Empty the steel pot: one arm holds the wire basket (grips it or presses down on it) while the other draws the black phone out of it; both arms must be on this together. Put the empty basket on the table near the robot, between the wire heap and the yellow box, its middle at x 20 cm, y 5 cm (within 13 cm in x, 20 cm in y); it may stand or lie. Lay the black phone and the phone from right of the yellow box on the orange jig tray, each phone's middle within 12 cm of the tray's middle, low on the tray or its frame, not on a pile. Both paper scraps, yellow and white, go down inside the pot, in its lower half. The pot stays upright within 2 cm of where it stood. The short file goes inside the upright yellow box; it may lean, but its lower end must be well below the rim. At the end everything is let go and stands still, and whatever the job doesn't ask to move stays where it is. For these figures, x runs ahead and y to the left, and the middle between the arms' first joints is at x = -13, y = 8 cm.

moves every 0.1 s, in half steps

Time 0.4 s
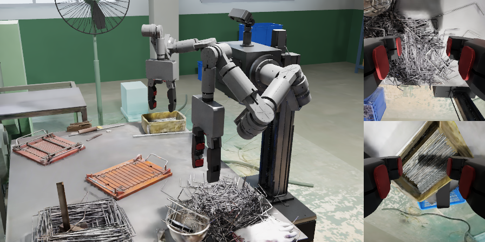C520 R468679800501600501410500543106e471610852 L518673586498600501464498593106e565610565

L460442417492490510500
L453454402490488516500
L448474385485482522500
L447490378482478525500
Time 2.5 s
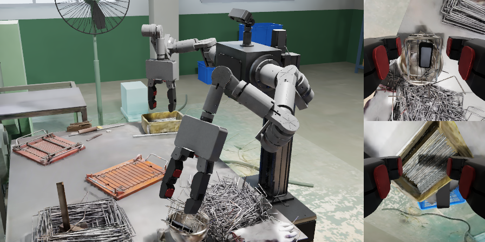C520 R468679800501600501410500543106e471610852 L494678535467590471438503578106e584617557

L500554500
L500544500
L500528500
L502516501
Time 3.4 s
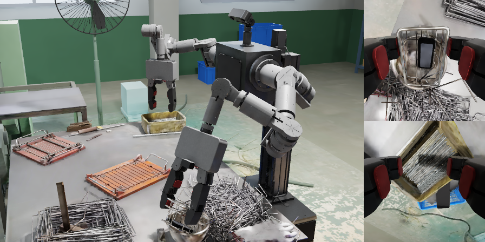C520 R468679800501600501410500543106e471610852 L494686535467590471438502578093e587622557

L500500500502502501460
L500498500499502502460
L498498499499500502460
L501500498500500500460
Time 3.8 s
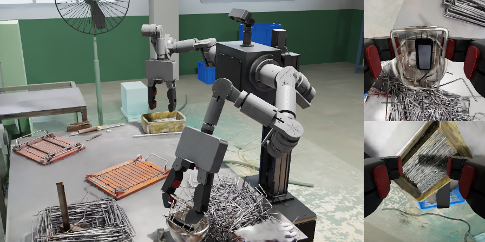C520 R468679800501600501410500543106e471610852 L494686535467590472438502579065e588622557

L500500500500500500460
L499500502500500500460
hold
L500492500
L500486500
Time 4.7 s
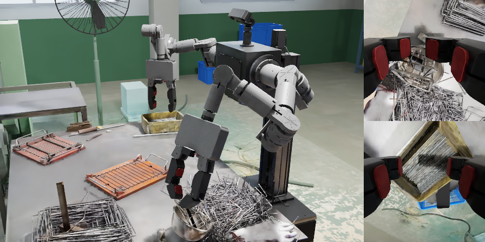C520 R468679800501600501410500543106e471610852 L494672534467590471438502578007e584615556

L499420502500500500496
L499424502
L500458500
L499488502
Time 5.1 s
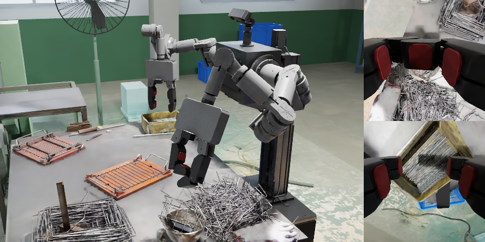C520 R468679800501600501410500543106e471610852 L494660534466590471438502578001e580607557

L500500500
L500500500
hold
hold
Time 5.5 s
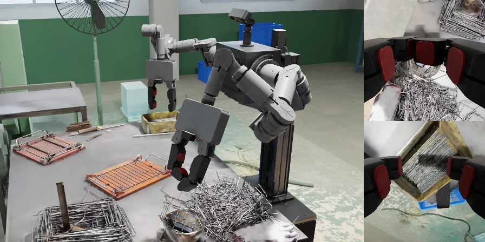C520 R468679800501600501410500543106e471610852 L494661534467590471438502578001e580607557

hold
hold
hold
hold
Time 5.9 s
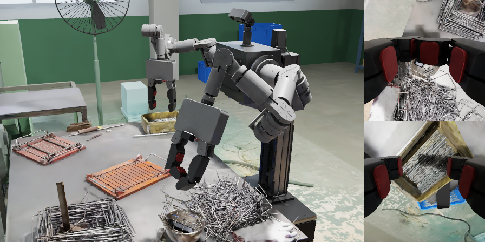C520 R468679800501600501410500543106e471610852 L493661535467590472438502578001e580607557

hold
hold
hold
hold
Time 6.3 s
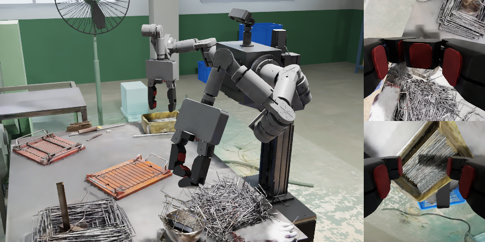C520 R468679800501600501410500543106e471610852 L494661534467590471438502578001e580607557

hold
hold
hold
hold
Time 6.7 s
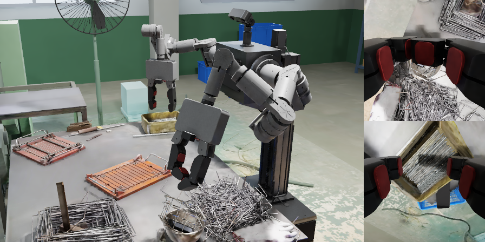C520 R468679800501600501410500543106e471610852 L494661534467590471438502578001e580607557

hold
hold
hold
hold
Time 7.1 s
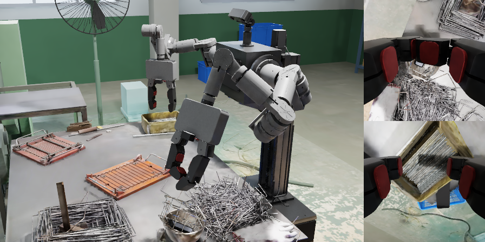C520 R468679800501600501410500543106e471610852 L494661534467590472438502578002e580607557

hold
hold
hold
hold
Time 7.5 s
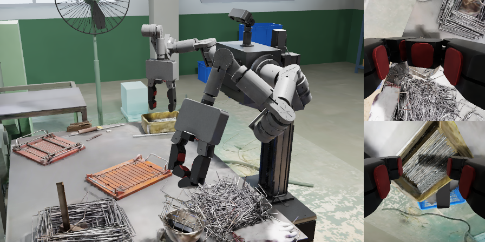C520 R468679800501600501410500543106e471610852 L494661534467590471438502578000e580608557

hold
hold
hold
hold
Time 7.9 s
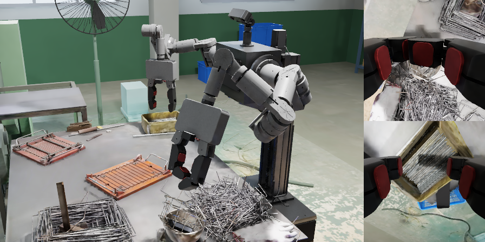C520 R468679800501600501410500543106e471610852 L494661534467590471438502578001e580607557

hold
hold
hold
hold
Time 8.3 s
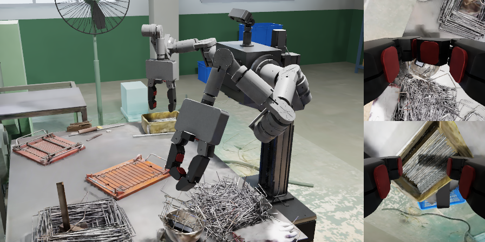C520 R468679800501600501410500543106e471610852 L494661534467590472438502578001e580607557

hold
hold
hold
hold
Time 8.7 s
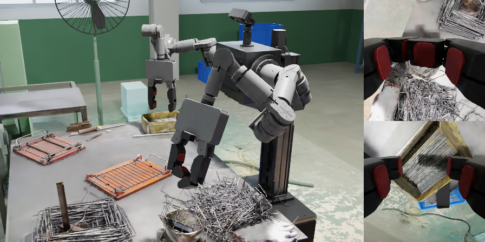C520 R468679800501600501410500543106e471610852 L494661534467590471438502578000e580608557

hold
hold
hold
hold
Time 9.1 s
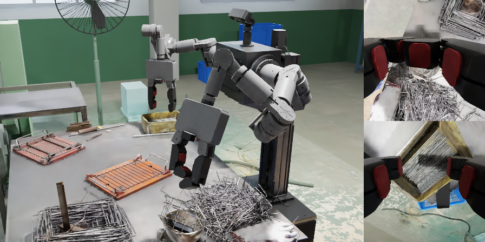C520 R468679800501600501410500543106e471610852 L494661534467590471438502578001e580607557

hold
hold
hold
hold
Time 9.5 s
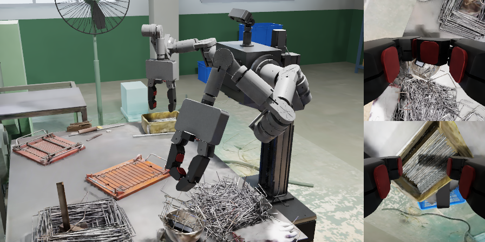C520 R468679800501600501410500543106e471610852 L494661534467590472438502578001e580607557

hold
L500500500500500500540
L500500500500500500540
L500500500500500500540
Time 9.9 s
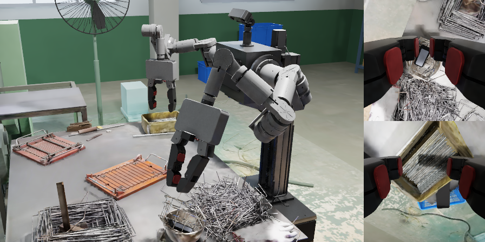C520 R468679800501600501410500543106e471610852 L494661534467590472438502578044e580608557

L500500500500500500540
L500500500500500500540
L500500500500500500535
L500500500500500500530
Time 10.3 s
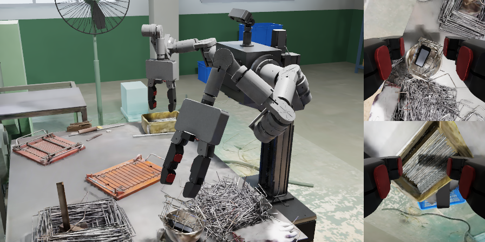C520 R468679800501600501410500543106e471610852 L494661534467590471438502578103e580608557

L500500500500500500510
hold
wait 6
L497506501501506498500
L495512502501514496500
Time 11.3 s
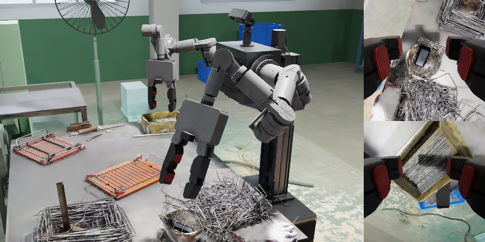C520 R468679800501600501410500543106e471610852 L493662535467590473441502580106e580608557

L488524509504528495500
L485536512505540491500
L485552512506542489500
L485558512505540491500
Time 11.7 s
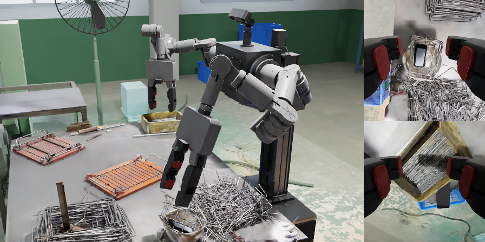C520 R468679800501600501410500543106e471610852 L490670537466593485465502594106e582609556

L491564507504526495500
L494566504503512497500e505538504
L499560502e505538504
L502552501
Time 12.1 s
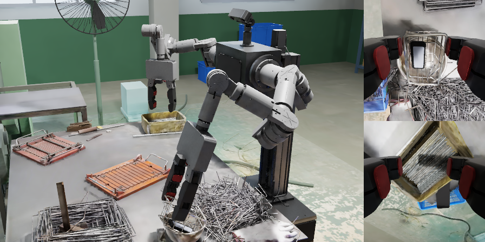C520 R468679800501600501410500543106e471610852 L489683537468594490474501596106e583614556

L500532500
L500518500
L500506500
hold
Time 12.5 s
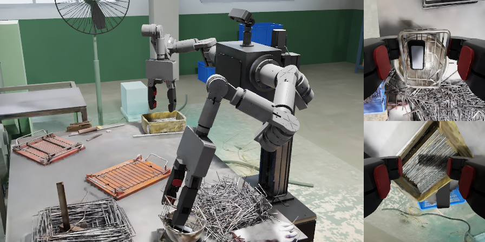C520 R468679800501600501410500543106e471610852 L489686538468594490474501597106e584616557

hold
hold
hold
L500500500500500500460
L499500502497500501460
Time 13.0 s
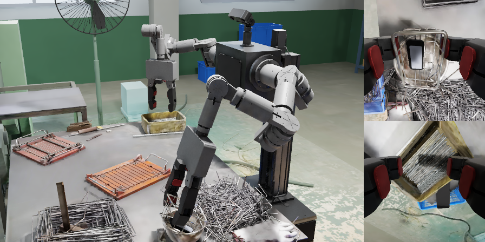C520 R468679800501600501410500543106e471610852 L490687538468594490474501597078e584616557

L498498499497500501460
L500500500500502500460
L500500500500500500460
L497498501500500500460
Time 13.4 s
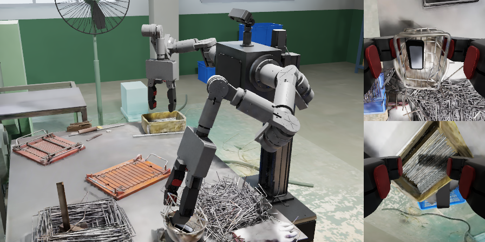C520 R468679800501600501410500543106e471610852 L490687538468594490474502597065e584617557

L500496500500500500460
L500494500500500500460
L500496500500500500460
hold
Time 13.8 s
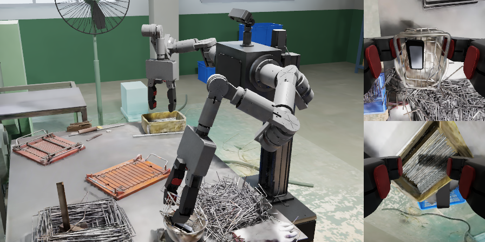C520 R468679800501600501410500543106e471610852 L490686537467594490474502597065e584616556

hold
hold
L500492500
L500484500
L500470500
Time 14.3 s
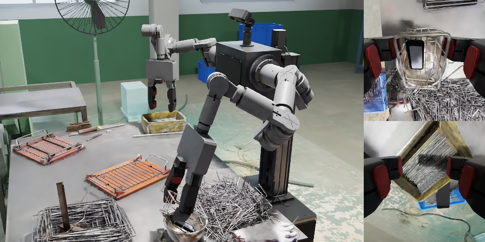C520 R468679800501600501410500543106e471610852 L490683537468594489474502596065e584615556

L499460502
L498446499
L498440499
L497438501
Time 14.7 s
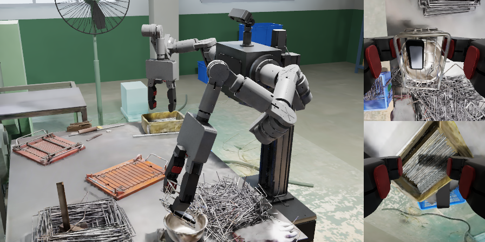C520 R468679800501600501410500543106e471610852 L490672537467594489473502596065e581608557

L499438502
L499444502
L500452500
L498472499e485492507
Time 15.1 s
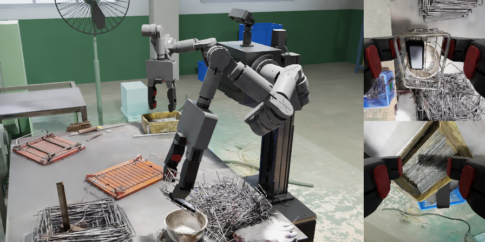C520 R468679800501600501410500543106e471610852 L489662537467594489474502596065e577602557

L498490499e489504507
hold
hold
hold
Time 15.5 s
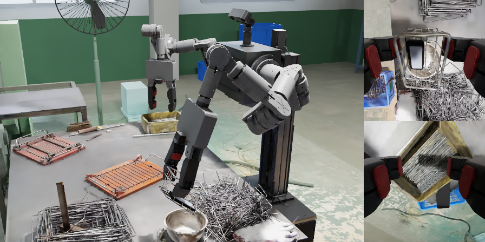C520 R468679800501600501410500543106e470610852 L490662537468594490474502596065e576603558

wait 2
R497494497 L493498512499502502490
R494488493 L487496523499504504490
R487474484499498502500e495466496 L473490550500508506490
R479464475499496504500e494452493 L460482573501510509490
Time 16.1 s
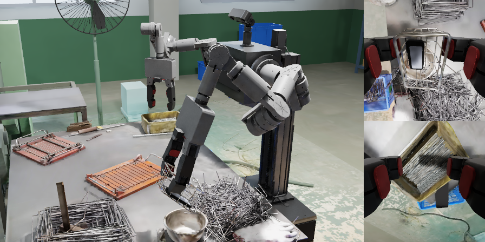C520 R466675798500600501410500543106e470607850 L485660544464593490478502597065e575605559

R465466449491486512500 L448478596501514513490e467528520
R455474430486476520500 L442476606501514515490e461532526
R447490412480464531500 L444476607500514513490
R440500397474454537500e520498544 L444476607500516513490
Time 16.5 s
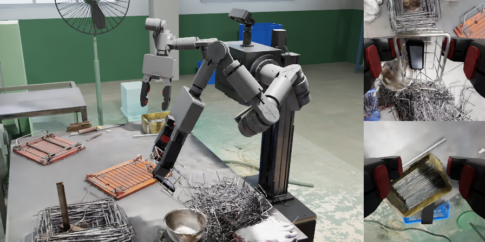C520 R456671781484598486404487523106e469604850 L474655567454589495488499599065e567609564

R411504376473452539500e521512546 L442476606499516515490
R385506360472452541500 L439476608501514515490
R388506359472452541500 L439474608501514515490
R399508363472452541500 L440474610499516515490
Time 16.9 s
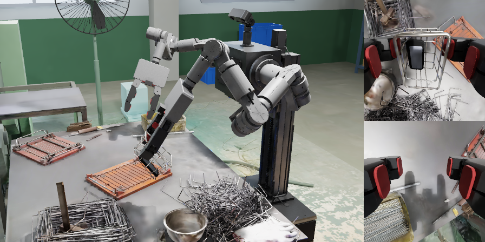C520 R435672752466584458409460493106e475611859 L461650589444583501500499600065e559612570

R427508379472452541500 L440472610499516515490e450518548
R451510397472452541500 L438472609501516515490e452520550
R476506404473456543500 L438474609501516515490
R490494400473462545500e549526541 L442474606499516515490
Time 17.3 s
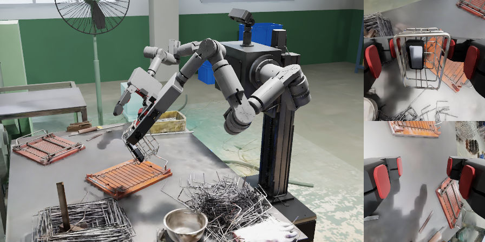C520 R425673729462561430432431476106e485622869 L448644612436576508512500599065e550615579

R505490387471470549500e534544512 L440472610499516515490
R513482371470478553500 L438472609501514515490
R548474388471484555500 L439474608501514515490e464514557
R582472404470486557500 L438472609501516515490e465516562
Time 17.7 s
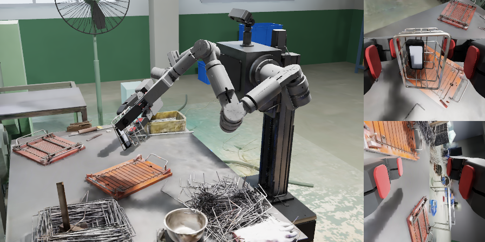C520 R429669708457532416464408484106e492636868 L437639632430570514521501598065e544616588

R583476424472488552500 L442472613501516515490
R570476436477490545500 L443472609501514513490
R545484453485494531500 L444470612501514513490
R524488464489496519500 L448468613502514511490
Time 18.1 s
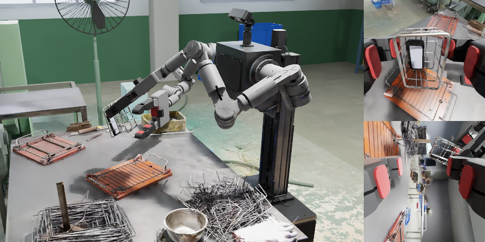C520 R444664693458503409496400499106e507656861 L423633658425562523532503595065e537617601

R508496484495498509500 L450468614504512512490
R501496496 L449466616504512512490e478494560
L453470604505512510490
L460472592503510510490
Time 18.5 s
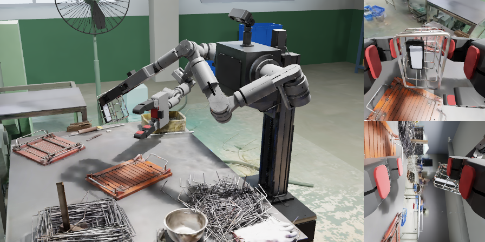C520 R444664692458500409499400500106e508658859 L413627680423556531540503592065e533615612

L473482561502506507490
L483490534
L494494517e499488497
L498496506e500492489
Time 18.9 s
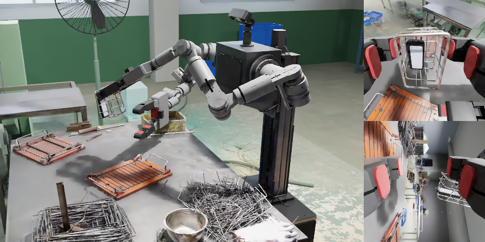C520 R444664692458500409499400500106e508658859 L410625688422553533542504591065e532613615

hold
hold
hold
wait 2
R496500488 L503500499501502503490
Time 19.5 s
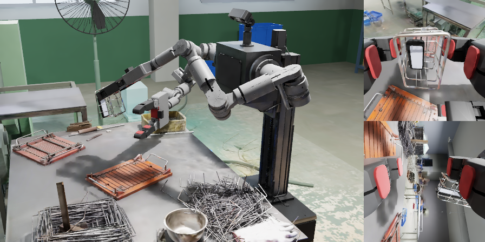C520 R444664691458500409499400501106e507658858 L411625688422553534542504591065e532613615

R491502478 L505500498502502505490
R476500451 L510502495503500510490
R465502427 L515502495505500515490
R458498406 L517504494506500519490
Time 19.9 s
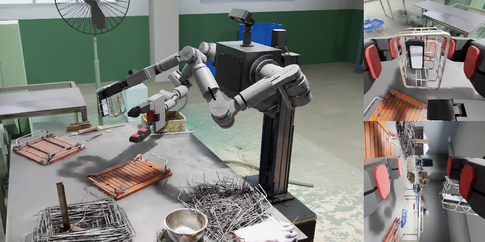C520 R438665680458500409498400501106e502660848 L413624687418545536542505590064e536623611

R451498395 L521504490508500520490
R456496401 L521504490507500522490
R462496412 L521506490507500522490
R475498440 L521508489509502522490
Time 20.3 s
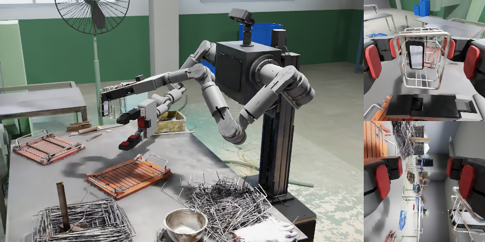C520 R429666661458500409499400500106e493660830 L417625686412530538542507591064e545640607

R486494463 L521508489510502521490
R493498485 L523510489510500521490
R498500495 L522512491511500523490e587596517
L522510491511502523490e590588520
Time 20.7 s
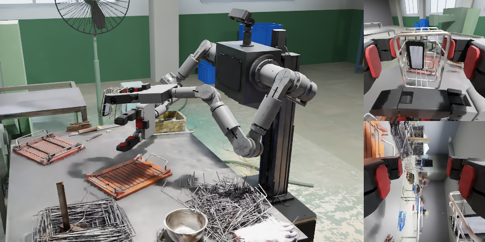C520 R428665658458500409499400500106e492659826 L421627684409513540541507591064e561658606

L523512489510502521490
L518508492507500515490
L513504494506500513490
L508504496504500508490
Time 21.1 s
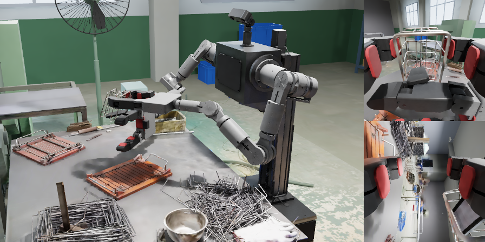C520 R428666658458500409499400500106e492659826 L424629682409501541541506591064e573668609

L505500498
L504500500
hold
hold
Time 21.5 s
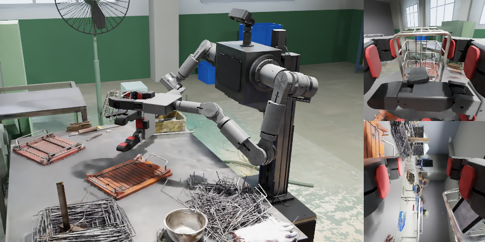C520 R428666658458500409499400500106e492659826 L424629682409500541540507591064e574669610

hold
hold
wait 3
L496498500498500495490
L492498504496500492490
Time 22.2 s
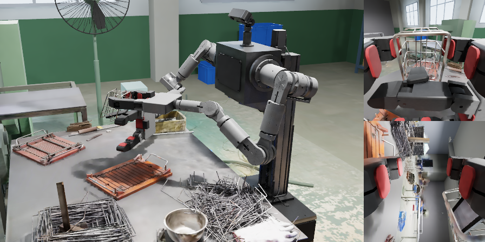C520 R428666658458500409499400500106e492659826 L424628682409502540540507591064e571666609

L483492506494500483490
R502500501 L475492510489498472490
R502502501 L471490515485498467490
R499508502 L466484517483500464490
